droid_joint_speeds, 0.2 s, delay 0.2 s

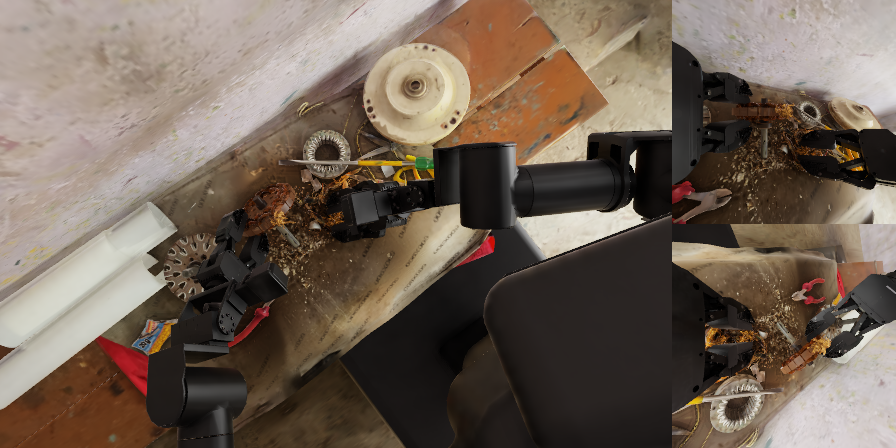R joints -6 -23 53 -119 -4 59 13, 274 86 33, 27 59 -76, 91 -42 0, 22. L joints 18 58 -16 -114 -16 3 -32, 359 220 71, 45 -52 -73, -86 -3 -51, 27. Camera 242 107 957, 3 -2 -100, -60 -80 0

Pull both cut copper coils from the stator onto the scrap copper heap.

[0.01, 0.00, 0.01, 0.00, 0.00, 0.00, -0.01, 0.45, 0.00, 0.00, 0.00, 0.00, 0.00, 0.00, 0.00, 1.00]
